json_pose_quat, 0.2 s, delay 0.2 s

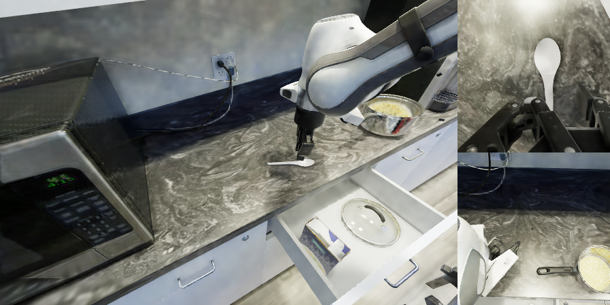R 622 94 62, 2 1 -100, -78 62 -1, 39. Camera 327 460 464, 69 -29 -66, -46 -88 -9
{"arm": {"position": [0.622, 0.094, 0.062], "rotation": [0.014, -0.435, 0.901, 0.001], "gripper": 0.039}}

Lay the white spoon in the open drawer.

{"arm": {"position": [0.638, 0.105, 0.064], "rotation": [0.001, -0.466, 0.885, -0.002], "gripper": 0.040}}
